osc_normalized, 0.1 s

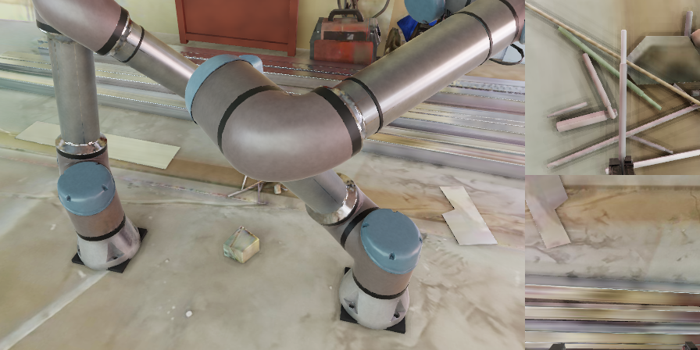R 371 -398 413, 46 0 -89, 2 100 1, 88. L 395 57 42, 0 0 -100, -99 14 0, 4. Camera -533 -204 795, 74 18 -65, 23 -97 0

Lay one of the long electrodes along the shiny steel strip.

[0.000, 0.000, 0.000, 0.000, 0.000, 0.000, -1.00, 0.000, 0.000, 0.000, 0.000, 0.000, 0.000, 1.00]
